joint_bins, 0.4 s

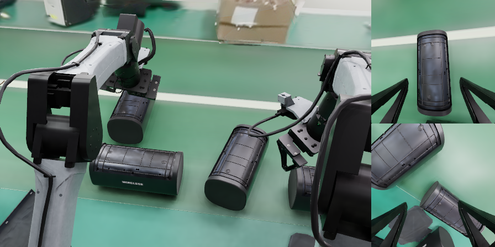R joints -10 109 95 -68 -10 -49, 393 -226 135, 18 13 -97, 63 -77 1, 98. L joints 0 136 127 -51 -7 4, 585 198 126, 52 12 -85, 0 -99 -14, 98. Camera -138 -52 647, 76 11 -64, 14 -99 0

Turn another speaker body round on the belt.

145 121 119 139 130 200 255 128 127 125 128 127 128 255
